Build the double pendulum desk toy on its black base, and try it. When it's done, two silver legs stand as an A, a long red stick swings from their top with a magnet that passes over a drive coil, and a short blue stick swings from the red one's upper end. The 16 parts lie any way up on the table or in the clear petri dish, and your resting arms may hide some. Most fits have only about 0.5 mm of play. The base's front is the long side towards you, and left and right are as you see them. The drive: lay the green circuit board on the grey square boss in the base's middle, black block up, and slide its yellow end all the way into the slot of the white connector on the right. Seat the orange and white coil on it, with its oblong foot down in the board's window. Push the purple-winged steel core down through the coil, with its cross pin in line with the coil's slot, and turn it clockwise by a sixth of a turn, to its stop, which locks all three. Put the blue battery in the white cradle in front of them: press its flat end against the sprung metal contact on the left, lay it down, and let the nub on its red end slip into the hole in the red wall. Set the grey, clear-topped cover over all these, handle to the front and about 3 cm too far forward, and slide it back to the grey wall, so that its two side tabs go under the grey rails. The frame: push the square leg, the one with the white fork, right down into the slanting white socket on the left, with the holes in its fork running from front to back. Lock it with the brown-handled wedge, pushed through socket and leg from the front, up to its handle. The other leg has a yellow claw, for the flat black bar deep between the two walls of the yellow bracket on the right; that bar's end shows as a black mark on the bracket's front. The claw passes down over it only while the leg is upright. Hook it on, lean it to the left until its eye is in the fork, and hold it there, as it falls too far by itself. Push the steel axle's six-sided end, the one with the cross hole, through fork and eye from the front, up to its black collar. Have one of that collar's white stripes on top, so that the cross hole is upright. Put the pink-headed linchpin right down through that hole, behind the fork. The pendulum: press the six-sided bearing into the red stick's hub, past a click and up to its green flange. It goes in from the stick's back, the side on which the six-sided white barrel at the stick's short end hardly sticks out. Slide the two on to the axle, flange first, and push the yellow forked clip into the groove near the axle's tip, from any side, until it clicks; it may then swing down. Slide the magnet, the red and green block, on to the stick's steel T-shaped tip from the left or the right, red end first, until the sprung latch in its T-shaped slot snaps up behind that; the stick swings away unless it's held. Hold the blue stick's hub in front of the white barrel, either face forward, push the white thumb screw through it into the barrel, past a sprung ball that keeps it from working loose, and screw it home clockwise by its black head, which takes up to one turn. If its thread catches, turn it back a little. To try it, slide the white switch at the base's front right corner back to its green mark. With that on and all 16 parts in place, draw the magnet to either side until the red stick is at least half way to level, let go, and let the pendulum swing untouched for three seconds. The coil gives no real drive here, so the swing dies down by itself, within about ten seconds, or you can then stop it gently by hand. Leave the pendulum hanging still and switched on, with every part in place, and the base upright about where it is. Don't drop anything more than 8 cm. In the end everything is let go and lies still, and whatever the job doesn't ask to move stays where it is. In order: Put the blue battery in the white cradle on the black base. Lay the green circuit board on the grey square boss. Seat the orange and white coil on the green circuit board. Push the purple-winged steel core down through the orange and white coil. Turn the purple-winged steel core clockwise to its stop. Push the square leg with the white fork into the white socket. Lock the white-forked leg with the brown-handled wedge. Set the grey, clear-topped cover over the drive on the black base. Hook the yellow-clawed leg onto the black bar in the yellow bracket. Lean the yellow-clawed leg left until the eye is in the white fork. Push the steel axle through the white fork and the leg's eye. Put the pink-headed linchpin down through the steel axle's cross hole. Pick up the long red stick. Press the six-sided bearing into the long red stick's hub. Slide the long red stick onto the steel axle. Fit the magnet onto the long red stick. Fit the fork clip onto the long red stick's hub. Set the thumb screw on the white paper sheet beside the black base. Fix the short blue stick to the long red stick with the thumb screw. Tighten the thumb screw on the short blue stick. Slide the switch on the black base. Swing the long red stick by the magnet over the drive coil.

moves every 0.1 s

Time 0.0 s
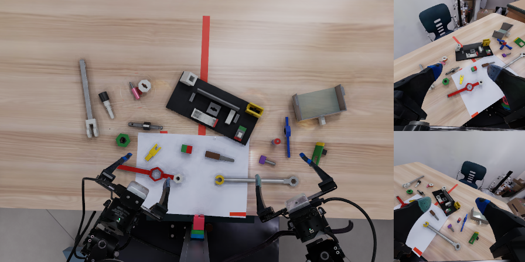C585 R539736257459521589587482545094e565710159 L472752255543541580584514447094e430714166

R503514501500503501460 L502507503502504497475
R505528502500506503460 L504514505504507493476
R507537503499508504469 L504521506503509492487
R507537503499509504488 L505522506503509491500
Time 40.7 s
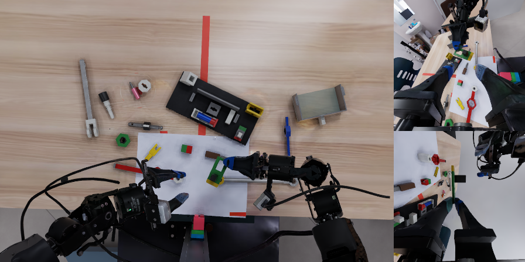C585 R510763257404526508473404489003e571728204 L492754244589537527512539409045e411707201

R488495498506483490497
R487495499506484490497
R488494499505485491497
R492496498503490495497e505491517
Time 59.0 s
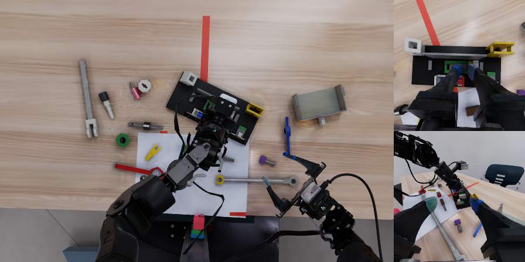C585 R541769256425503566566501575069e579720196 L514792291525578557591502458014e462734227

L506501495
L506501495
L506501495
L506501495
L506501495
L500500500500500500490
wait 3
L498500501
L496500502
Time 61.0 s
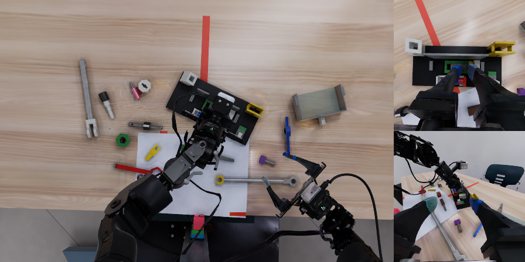C585 R541769256425503566566501575069e579720196 L513792291527578556590500457014e461734228

L498500502
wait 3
L499501498
L499502495500500502490
L499502495
L501502495
L502501496
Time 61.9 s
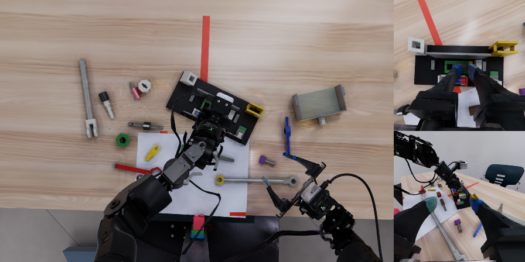C585 R541769256425503566566501575069e579720196 L512792291526578557591501458014e461734228

L502502496
L502502496
L502502496
L502501497
L501501497
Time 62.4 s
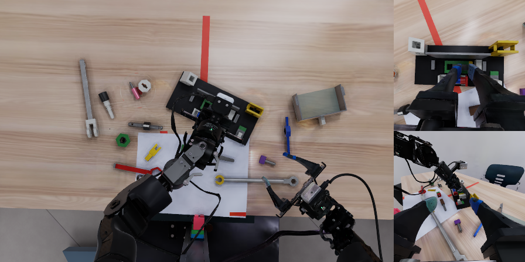C585 R541769256425503566566501575069e579720196 L512792291525578557590502457014e461734227

L502501497
L501501497
L501501498
hold
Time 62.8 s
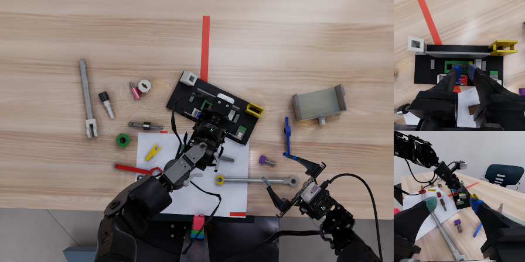C585 R541769256425503566566501575069e579720196 L512792291525578557591502458014e461734227

hold
L502501499
L505500498499500498490
L506501497
L500500500500500500490
L500500500
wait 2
L504500498
L507500497
L506500497
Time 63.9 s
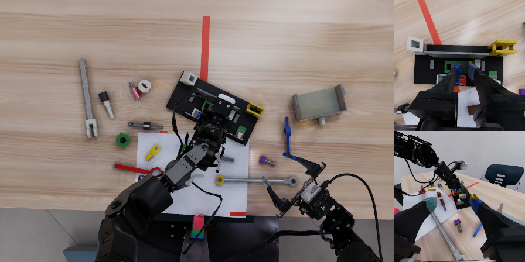C585 R541769256425503566566501575069e579720196 L513792291525578557591502458014e461734227

L508500495499501499490
L509500495
L509500495
L508501496
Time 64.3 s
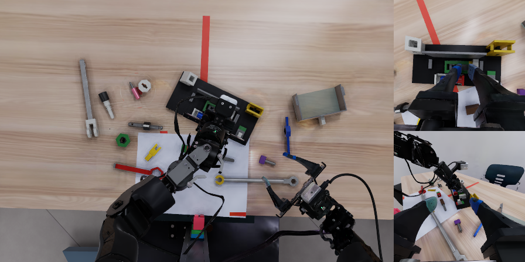C585 R541769256425503566566501575069e579720196 L514792290524578557591503458014e462735227

L500500500500500500490
hold
L501499500
L502499500
L499499501
L497499503499501498490
L495499504499502497490
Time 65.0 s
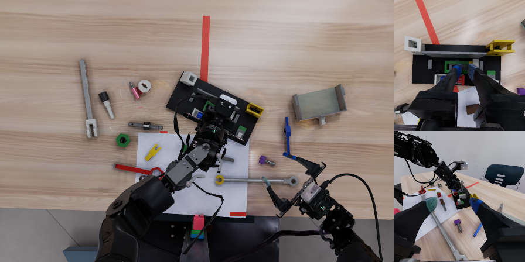C585 R541769256425503566566501575069e579720196 L514792290526579556590501457014e462734227

L495499505
L495499504
L495499504
L496499504
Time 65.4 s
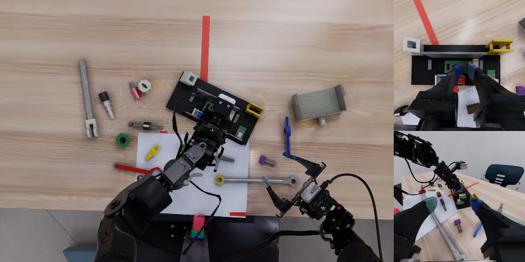C585 R541769256425503566566501575069e579720196 L513792290528579555590500456014e461734227

L496499504
L496499504
L496499504
L496500503
L497499503
L497500503
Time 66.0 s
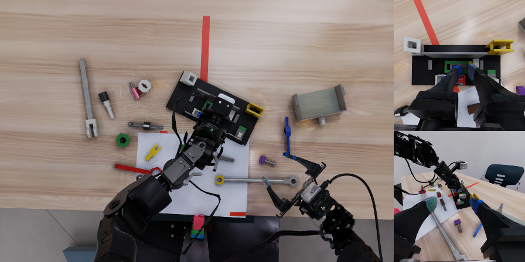C585 R541769256425503566566501575069e579720196 L513792290528579555590500455014e461734228

L498500502
L499500502
hold
hold
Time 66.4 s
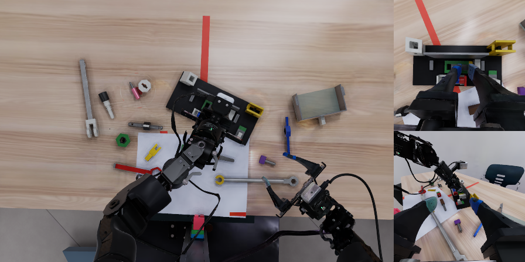C585 R541769256425503566566501575069e579720196 L513792291527579556590500456014e460734228

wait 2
L502499500
L504498499
L506498498
L508498497
L510498496
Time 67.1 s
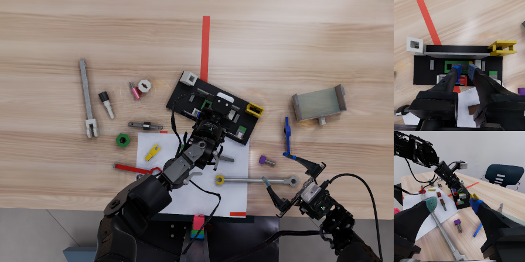C585 R541769256425503566566501575069e579720196 L512792291526579556590500457014e461734228

L511498496
L512498495
L514498494e502498504
L512498494e501498504
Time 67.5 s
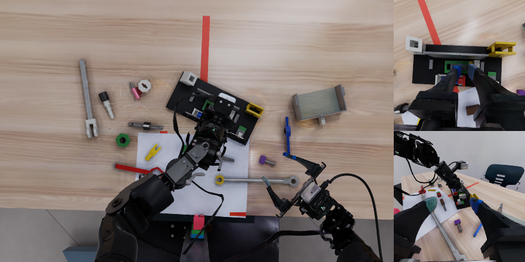C585 R541769256425503566566501575069e579720196 L513792291524579557591501459014e462734228

L510498495500503499490
L509498497
L509498496
L508498496
L508498497
L508498497
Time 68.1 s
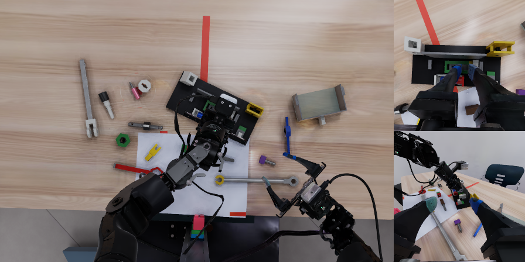C585 R541769256425503566566501575069e579720196 L514792290524579557591502458014e462734229

L507498497
L507498497
L508497497
L508498497
L508497498
L509496498
L510496498
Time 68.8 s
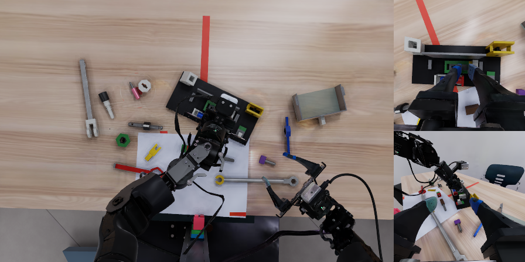C585 R541769256425503566566501575069e579720196 L514792290524579556591502458014e462734229

L509496498
L507496499
L504496501
L504496501
L504496501
L504497501
L504497501
L503497501
L503498501
L502499500
L502499500
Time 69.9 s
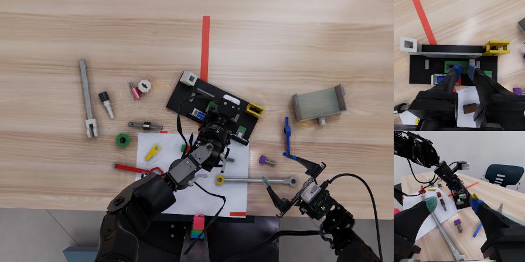C585 R541769256425503566566501575069e579720196 L515792289525579555590501457014e462734229

L502499500
hold
L502499500
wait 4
L502500500500500499514
L502500500500500499507
hold
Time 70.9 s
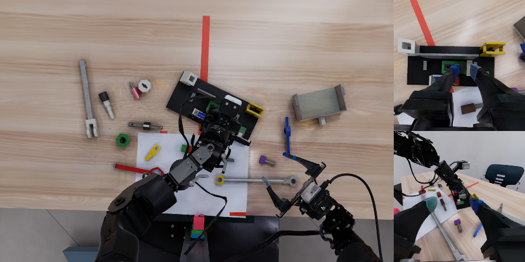C585 R541769256425503566566501575069e579720196 L517791289526579556590500457022e463734229

L497502500
L497502500
L497501501
L492493495
L487484490
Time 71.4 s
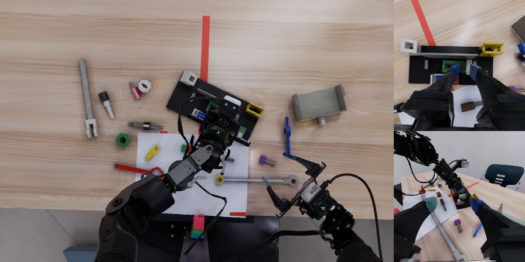C585 R541769256425503566566501575069e579720196 L517789288528578555590498456021e460734228

L476478492501497500540
L463477497503492501540
L453486506504488502527
L454493512504487500508
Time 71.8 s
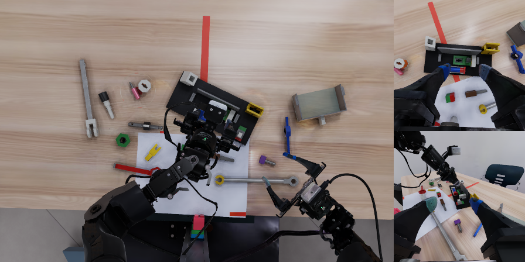C585 R541769256425503566566501575069e579720196 L508780286527575560593497463060e450735224

L456498514503487500500e487504483
L455502514503486502500e491505482
L455505512502486501500
L455507512503487502500
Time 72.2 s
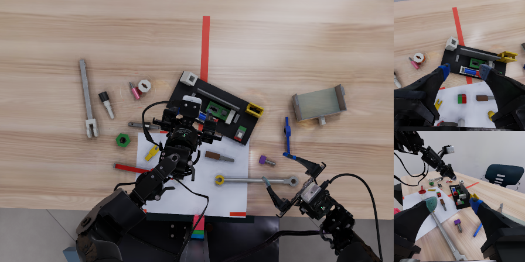C585 R541769256425503566566501575069e579720196 L495779291519571568597496478061e447736219

L453508514503487503500
L454510513503487503500e498503487
L453511512503487504500e500504487
L458515509502487503500
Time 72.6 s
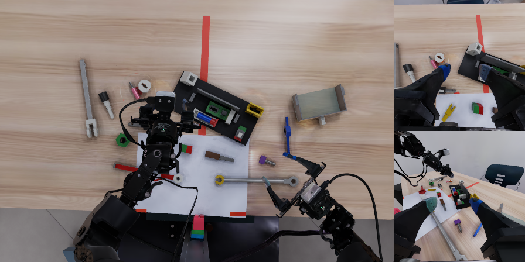C585 R541769256425503566566501575069e579720196 L480781297507567574600498493061e446737215

L465515508502490503500
L466515506501491503500
L470513505500492503500
L478509502500494503500
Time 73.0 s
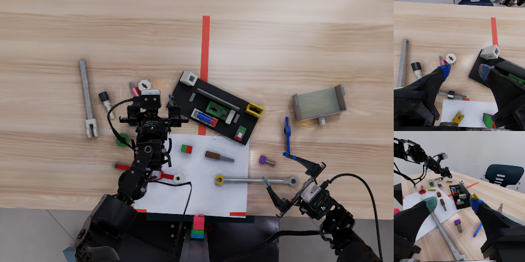C585 R541769256425503566566501575069e579720196 L471785299500565576600499501061e446737214

L482508502500495503500e506502497
L482508503500495503500e507502497
L481510501499495503500
L481509501500496503500
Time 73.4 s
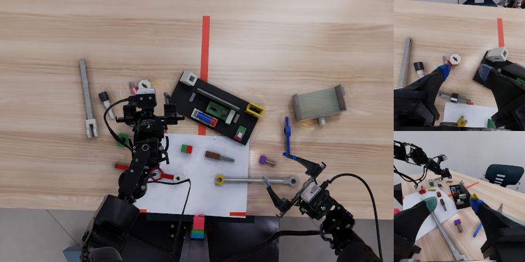C585 R541769256425503566566501575069e579720196 L469786300497564577600499505061e448738214

L483507501500496503500
L484507501499496503500
L484506502500496503500
L484506502500496503500
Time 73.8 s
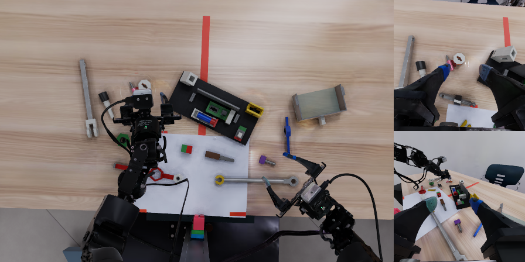C585 R541769256425503566566501575069e579720196 L466789301494563577600500507061e449738214

L487504501499497502500
L490501501499497502500
L490500501500498503500
L490500502500498503500
L490501501499498502500
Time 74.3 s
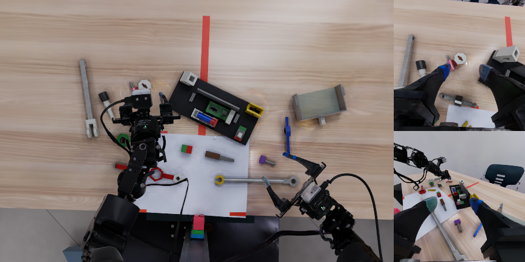C585 R541769256425503566566501575069e579720196 L465789301494563577600500508061e449738214

L491500501
L494501500
L495500500
L497500500
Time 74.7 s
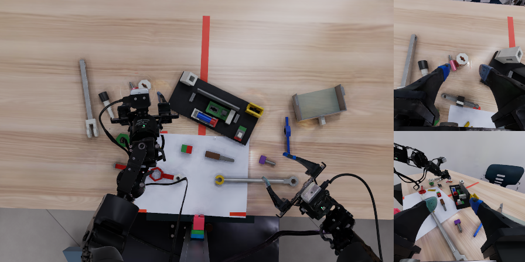C585 R541769256425503566566501575069e579720196 L464790301493564577600501509061e449738214

L498500500
hold
hold
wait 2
L499506507500501500481
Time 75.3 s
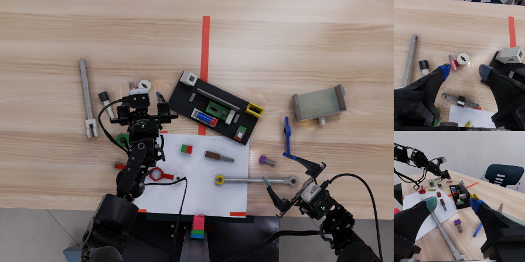C585 R541769256425503566566501575069e579720196 L463790301492564577600501509057e449738215

L498511512499501500481
L499510510499501500489
L504508507
L503508506
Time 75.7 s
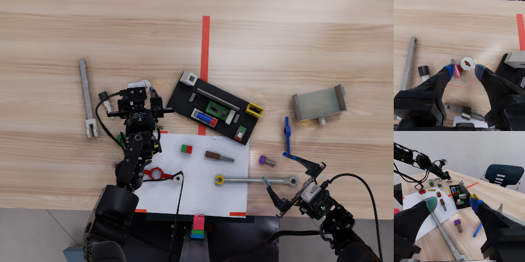C585 R541769256425503566566501575069e579720196 L461793305492564576600503508043e450737219

L504507506499500498500
L504505505
L504504505
L505505505
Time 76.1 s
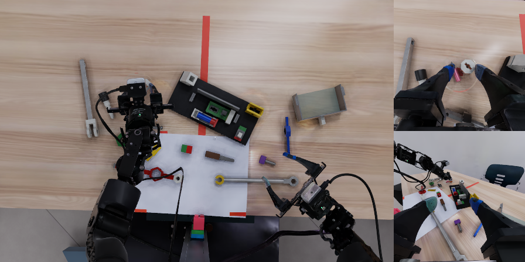C585 R541769256425503566566501575069e579720196 L461795308492564576600502509043e452736222

L504507504
L503507503
L503506500499500499460
L503505497499500499460
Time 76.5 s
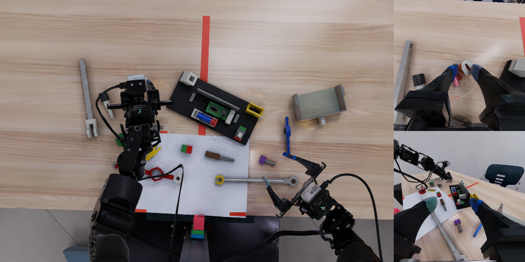C585 R541769256425503566566501575069e579720196 L460795310492563577600502509029e453735225

L504505496498500499471
L504509493496501499486
L504509493496501499486
L504508493496500499486
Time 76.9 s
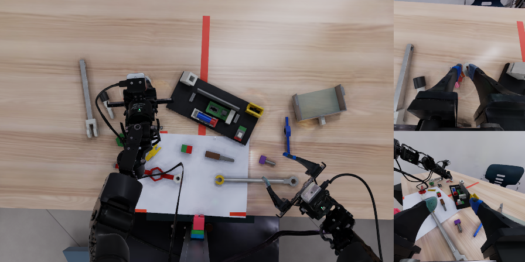C585 R541769256425503566566501575069e579720196 L460794312492562578600502508014e454735226

L504508493497500499490
L504508493497500499490
L503508493497500499490
L503508493497500499490
L503508493497500499490
L503508493497500499490
L503508493497500500490
L503508493497500500490
L503508493497501499490
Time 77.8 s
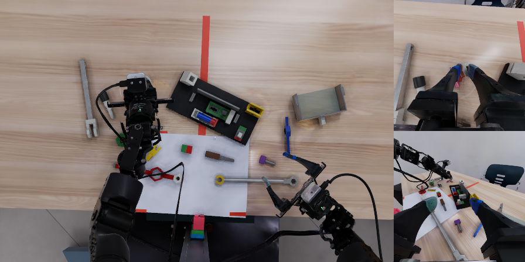C585 R541769256425503566566501575069e579720196 L461794312492562578600502509014e454735226

L503508493497501499490
L503508493497501499490
L502508493497500500490
L500502494499500500532
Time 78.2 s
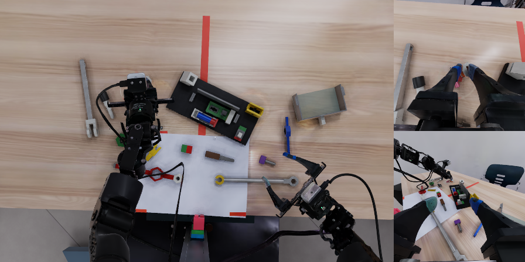C585 R541769256425503566566501575069e579720196 L461794311493563578600501509018e453735225

L499497495500500501532
L500489491501500501524
L498481488503500501507
L501479485503501500517
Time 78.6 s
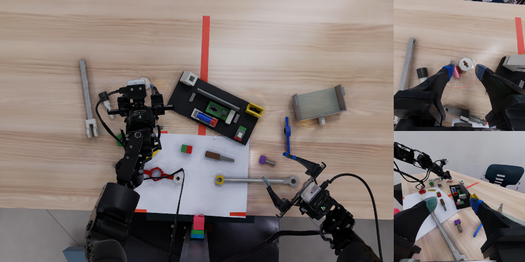C585 R541769256425503566566501575069e579720196 L461792305492564576600501509048e450737219

L503480484502501500517
L502484492503501501509
L501491500503501501500
L500495502
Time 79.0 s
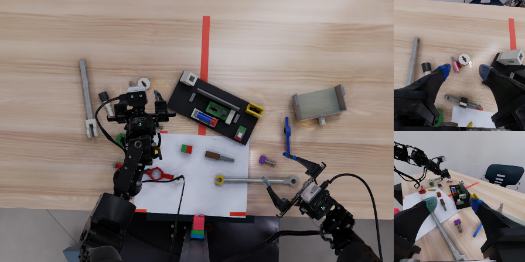C585 R541769256425503566566501575069e579720196 L462788302493564576600501509061e447737214

L499496502
L499496502
L499496502
L499497502
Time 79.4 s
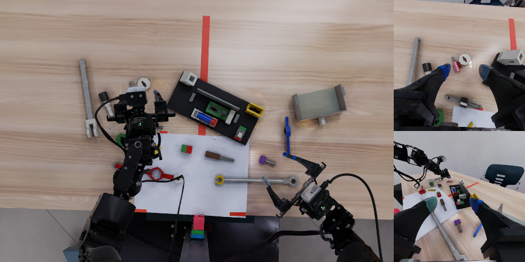C585 R541769256425503566566501575069e579720196 L462788302493564577600501509061e447737214

L500498502
hold
hold
hold
L500501499503503500500
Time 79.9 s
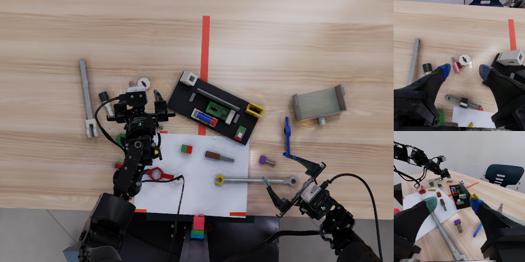C585 R541769256425503566566501575069e579720196 L462787303493562578600502508061e447737214

L500503498505506500500
L498508495505507500500
L497509494506508500500
L498508494504506500500
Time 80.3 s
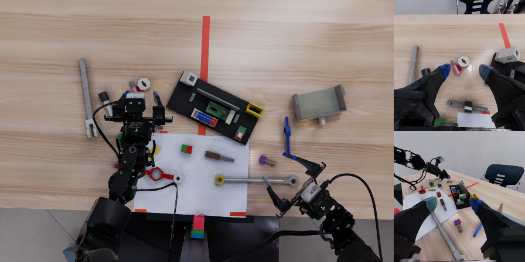C585 R541769256425503566566501575069e579720196 L461788302501554584600502498061e445737212

L498508494503505500500
L500506496504506499500
L498506496501504500500
L498504497
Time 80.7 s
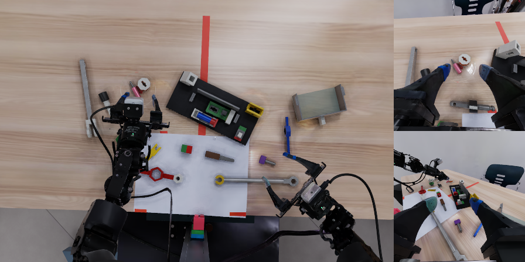C585 R541769256425503566566501575069e579720196 L461790301506550586600503492061e444737211

L501502499
L501502499
L501502499
hold
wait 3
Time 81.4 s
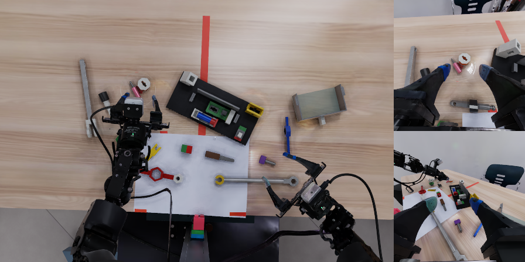C585 R541769256425503566566501575069e579720196 L461790301506551586600503492061e444737212

L502504507501500499481
L503508514501500498481
L503507513501500498489
L503505512
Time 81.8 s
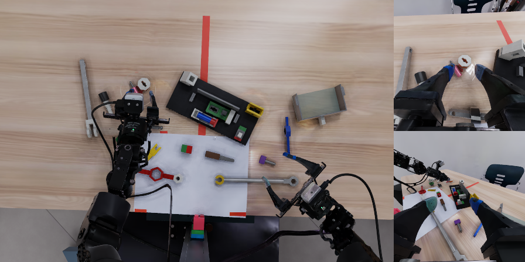C585 R541769256425503566566501575069e579720196 L461794304507550586600501491042e447737216

L502506510
L504503510501501499500
L503502507
L502502506
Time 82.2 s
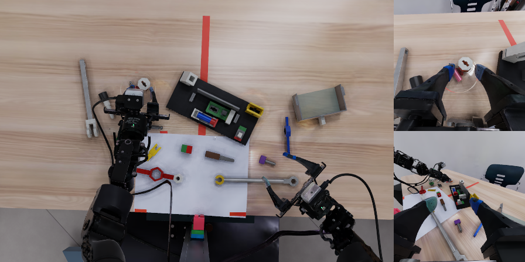C585 R541769256425503566566501575069e579720196 L461796307508550586600500491042e450736221

L503502507
L504502508
L503502508
L502501505500500500460
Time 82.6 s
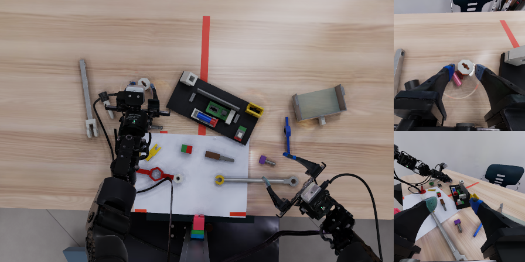C585 R541769256425503566566501575069e579720196 L462797309508550586600500491037e452735224

L502500502500500500460
L502500501500500500468
L503500501500500500468
L503499501501500500468
